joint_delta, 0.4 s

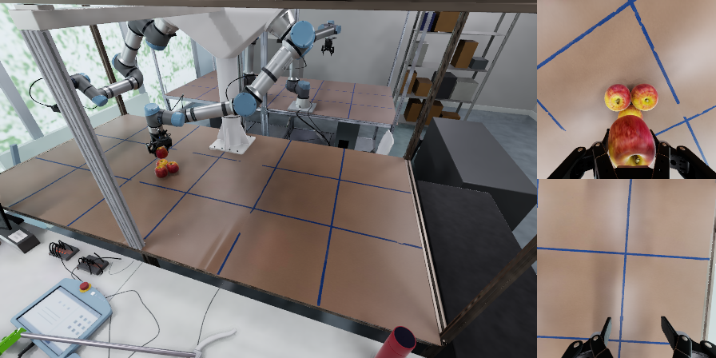R joints 90 -97 98 -90 131 -4, 442 -835 209, 0 -5 -100, 8 -100 5, 87. L joints -28 -175 -38 -109 -119 -133, 448 -255 123, -12 -19 -98, 85 -52 -1, 71. Camera 1492 742 899, -77 -24 -60, -30 95 1

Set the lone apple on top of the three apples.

R500500500500500500501 L500503517478501499482
